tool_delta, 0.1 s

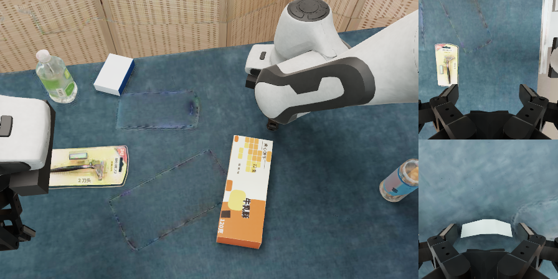R 162 791 476, 0 100 0, 31 0 95, 85. L -233 477 156, 1 100 1, 10 1 -100, 85. Camera 801, 0 89 45, 100 0 0

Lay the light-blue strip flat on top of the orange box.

R500500500500500500460
